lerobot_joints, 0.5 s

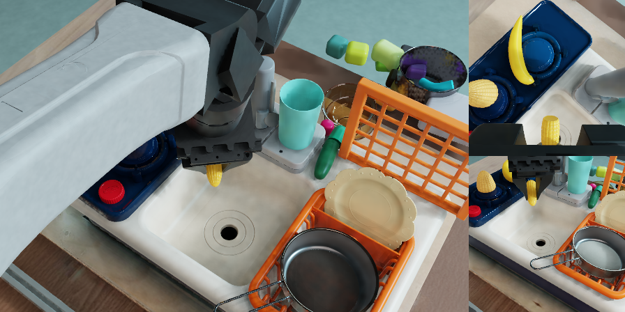R joints 6 77 64 -54 -17 -34, 267 54 85, 32 33 -89, 69 -72 -2, 15. Camera 17 -154 552, 48 34 -81, 58 -81 0
{"j1.pos": 5.8, "j2.pos": 77.1, "j3.pos": 63.6, "j4.pos": -54.5, "j5.pos": -17.3, "j6.pos": -34.2, "grip.pos": 21}

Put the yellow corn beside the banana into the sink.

{"j1.pos": 1.8, "j2.pos": 72.5, "j3.pos": 46.3, "j4.pos": -34.6, "j5.pos": -18.8, "j6.pos": -28.7, "grip.pos": 0}
